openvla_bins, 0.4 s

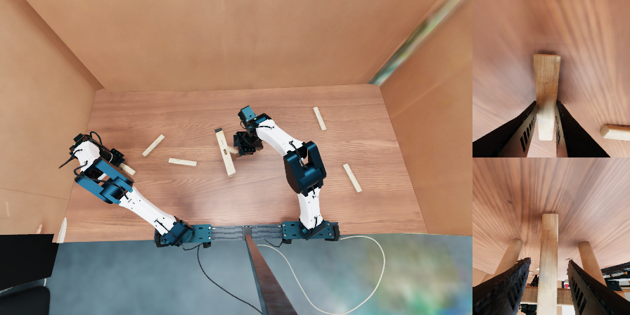R 4 -33 903, -44 43 79, 29 90 -32, 48. L -563 39 957, 2 33 94, 53 -80 27, 23. Camera 917, -2 -33 -94

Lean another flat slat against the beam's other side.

143 120 115 144 146 125 142 125 117 107 135 122 132 0
